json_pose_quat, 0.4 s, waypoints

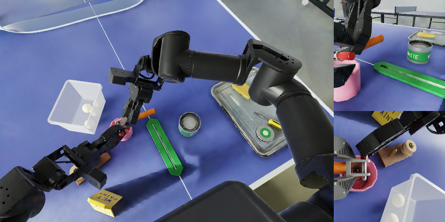R 460 18 98, -20 59 -79, 96 -6 -29, 33. L 427 56 106, 40 -80 -45, -25 38 -89, 33. Camera 145 5 756, 39 -20 -90, -45 -89 0
{"right": {"position": [0.460, 0.018, 0.098], "rotation": [0.304, -0.718, -0.614, -0.122], "gripper": 0.033}, "left": {"position": [0.427, 0.056, 0.106], "rotation": [0.108, -0.218, 0.824, -0.512], "gripper": 0.033}}

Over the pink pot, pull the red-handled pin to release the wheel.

{"right": {"position": [0.460, 0.016, 0.102], "rotation": [0.302, -0.719, -0.614, -0.123], "gripper": 0.000}, "left": {"position": [0.388, 0.103, 0.143], "rotation": [0.080, -0.260, 0.817, -0.508], "gripper": 0.073}}
